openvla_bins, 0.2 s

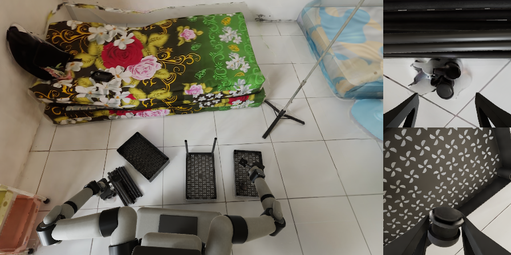R 399 276 1312, 15 19 97, 55 -83 7, 36. L -503 384 1241, 3 43 90, 62 70 -35, 63. Camera 1379, 2 -49 -87

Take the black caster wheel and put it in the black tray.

131 137 139 130 137 121 0 123 133 135 121 118 124 181
